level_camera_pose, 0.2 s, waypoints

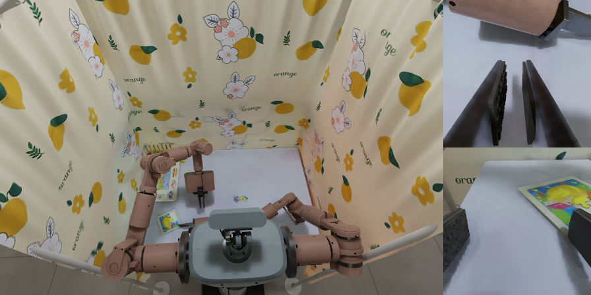R -247 1268 331, -95 32 2, 2 0 100, 82. L -134 1214 468, 6 77 -64, -100 0 -8, 11. Camera 1288, -2 82 57, 100 3 0
R438817333405532502502500600082 L466804367506577436400500492011

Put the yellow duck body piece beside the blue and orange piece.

L458804364490577437401501516010
